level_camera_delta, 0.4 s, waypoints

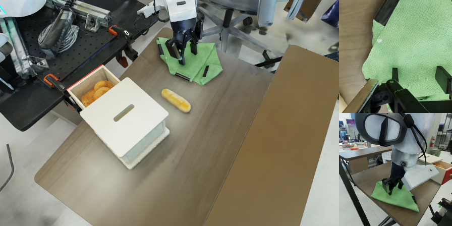R 59 542 476, 17 97 -19, 67 3 74, 57. Camera 558, 0 89 45, 100 0 0

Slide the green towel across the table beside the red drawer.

R550518447493503489499
